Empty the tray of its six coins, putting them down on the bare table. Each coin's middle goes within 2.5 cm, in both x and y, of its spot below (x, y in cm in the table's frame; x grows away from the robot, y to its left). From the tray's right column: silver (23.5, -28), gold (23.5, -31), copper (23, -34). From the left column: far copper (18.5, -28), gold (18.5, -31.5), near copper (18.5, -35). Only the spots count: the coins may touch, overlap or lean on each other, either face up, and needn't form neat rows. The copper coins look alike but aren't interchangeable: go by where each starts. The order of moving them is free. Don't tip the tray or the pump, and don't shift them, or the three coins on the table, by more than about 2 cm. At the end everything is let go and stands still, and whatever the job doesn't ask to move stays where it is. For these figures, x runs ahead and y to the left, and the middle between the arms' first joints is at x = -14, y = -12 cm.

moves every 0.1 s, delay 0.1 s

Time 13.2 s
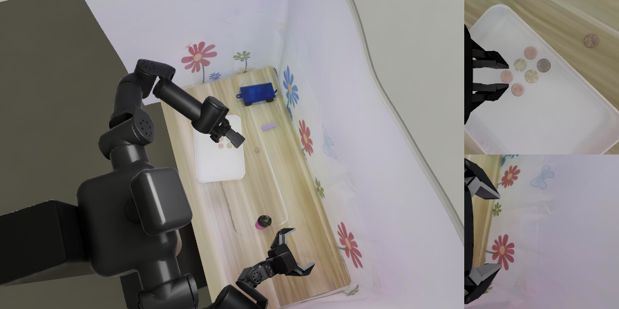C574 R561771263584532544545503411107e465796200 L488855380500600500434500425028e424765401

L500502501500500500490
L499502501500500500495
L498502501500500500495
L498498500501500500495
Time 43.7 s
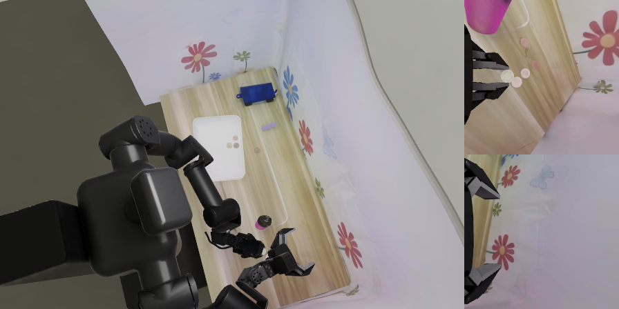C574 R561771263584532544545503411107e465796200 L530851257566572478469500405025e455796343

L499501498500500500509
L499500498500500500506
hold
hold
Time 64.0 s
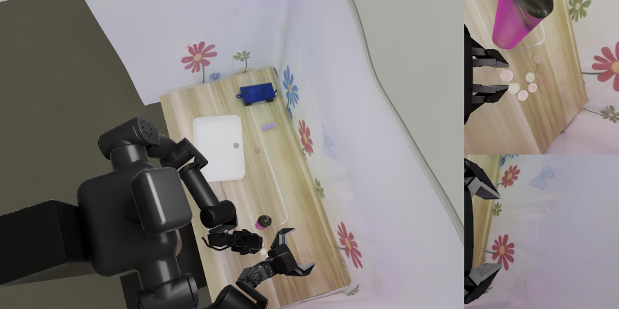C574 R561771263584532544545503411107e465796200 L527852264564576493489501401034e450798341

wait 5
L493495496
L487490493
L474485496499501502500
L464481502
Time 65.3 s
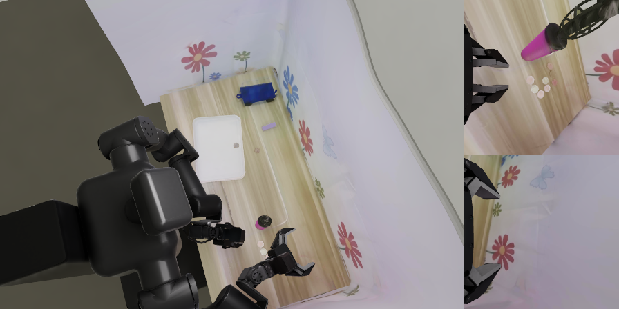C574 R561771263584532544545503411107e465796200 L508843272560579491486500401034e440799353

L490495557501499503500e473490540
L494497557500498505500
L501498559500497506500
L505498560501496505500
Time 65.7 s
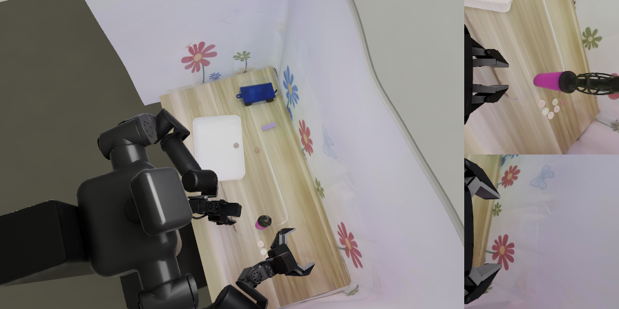C574 R561771263584532544545503411107e465796200 L503841294554584491486499401034e432794370

L508498560502495506500e491482528
L509498559502494508500e494483524
L511499559501494509500
L512500561501495510500
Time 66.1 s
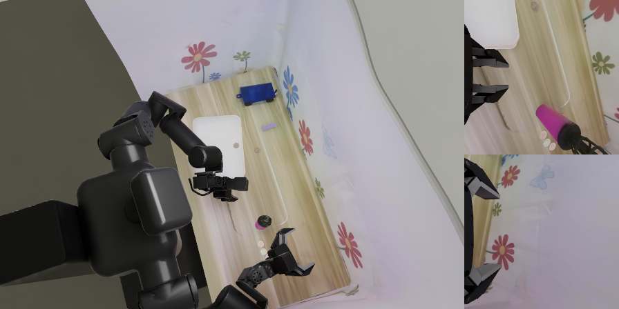C574 R561771263584532544545503411107e465796200 L505841317544590495493498400034e430786382

L513499561502497511500
L513499561502498511500
L511500562502498512500
L508500562502499513500
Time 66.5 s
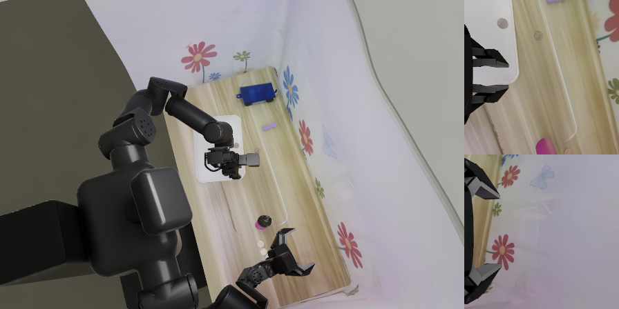C574 R561771263584532544545503411107e465796200 L509842340527596497495498400034e434777391

L502501560502500513500
L496502559502499513500e514484509
L490504546502499512500e508488507
L488504535501498509500
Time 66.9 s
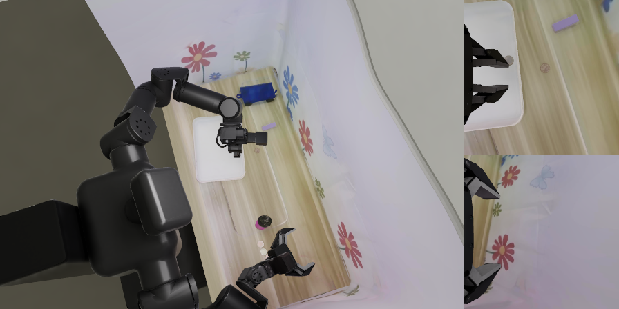C574 R561771263584532544545503411107e465796200 L508843362508600499495499400034e440770395

L490505521500499506500
L493505513501499504500
L497502505
Le501494503
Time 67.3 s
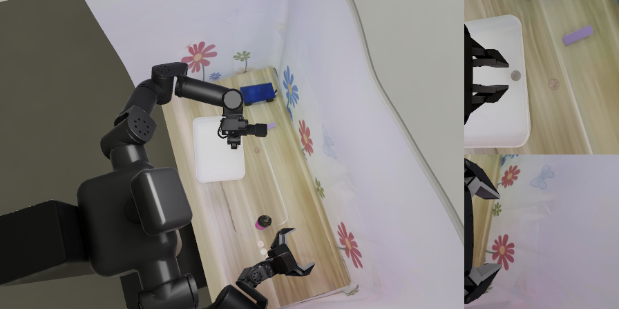C574 R561771263584532544545503411107e465796200 L504844370500600500496500400034e441768397

Le500495503
L500500502
hold
hold
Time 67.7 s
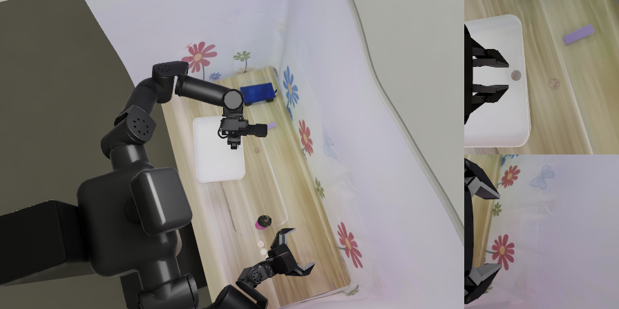C574 R561771263584532544545503411107e465796200 L504844370500600500496500400034e441767397

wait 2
L500512502
L500524502
L499524499
L499519498
L500512499e501498501
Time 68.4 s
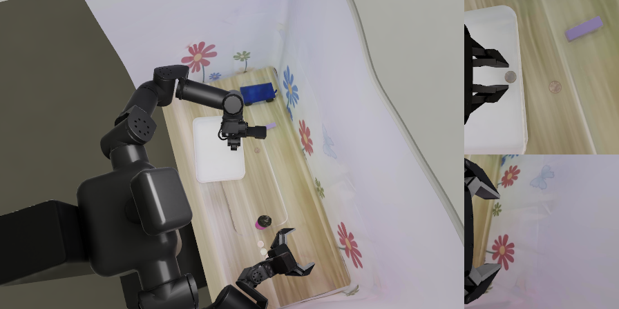C574 R561771263584532544545503411107e465796200 L504852371500600500496500400034e442769395

L499508499e501495503
L500504502
L500503501
L500502501500500500495
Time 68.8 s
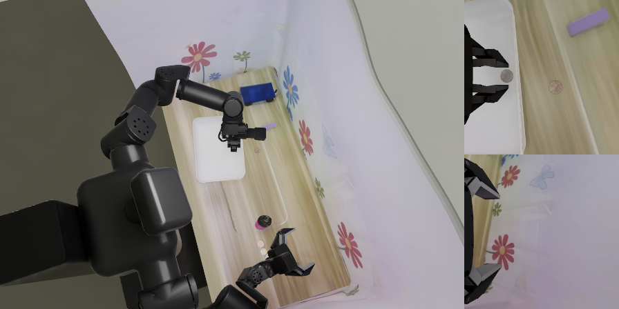C574 R561771263584532544545503411107e465796200 L504855370500600500496500400034e442769396

L499502500500500500495
L499502500500500500490
L498502500500499500490
L498502500500499500490
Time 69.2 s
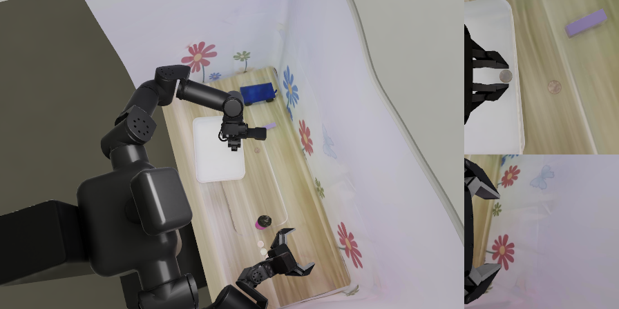C574 R561771263584532544545503411107e465796200 L505855370501600500496500400028e442769396

L497503500500500501490
L497503500500500501495
L497503500500500501495
L497499500500500501495
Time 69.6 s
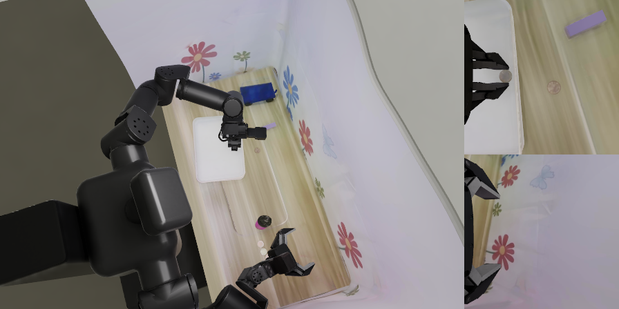C574 R561771263584532544545503411107e465796200 L505855370501600500497500400025e442769396

L497495500500500501505
L498484500
L500475501
L502472502e500483510
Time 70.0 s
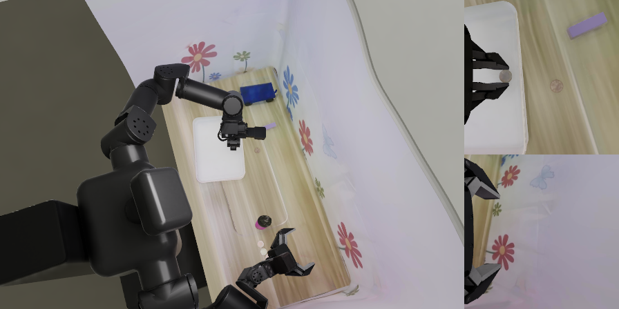C574 R561771263584532544545503411107e465796200 L504851370499600500497500400025e442767397

L502473502e500482510
L502484502
L501495501
hold
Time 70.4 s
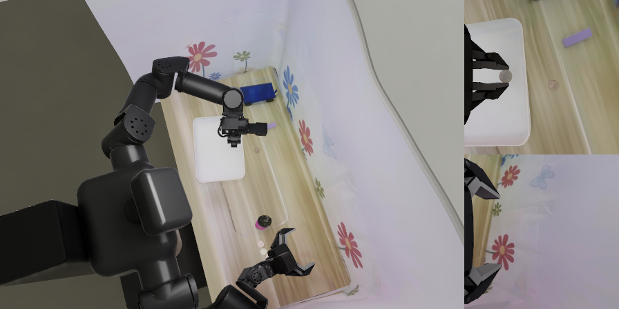C574 R561771263584532544545503411107e465796200 L504843370500600500497500400025e442762400

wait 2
L502498496500504498500
L503497492500509495500
L506496485500516492500
L507497481500520491500
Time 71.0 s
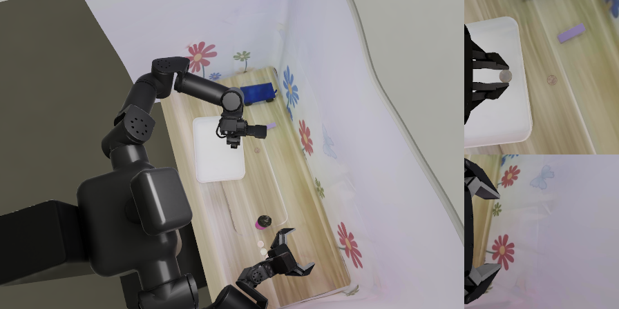C574 R561771263584532544545503411107e465796200 L505842368505600500487501401025e441762400

L511497476500523489500
L513498473500525488500e502495502
L514498472500526489500e504492503
L514498476502525490500
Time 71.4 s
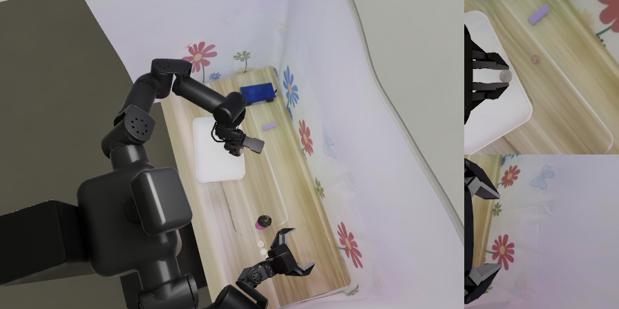C574 R561771263584532544545503411107e465796200 L510842359520598495455505411025e441762400

L515499475502524490500
L515500475501524490500
L514500475501523490500
L514500478502522490500
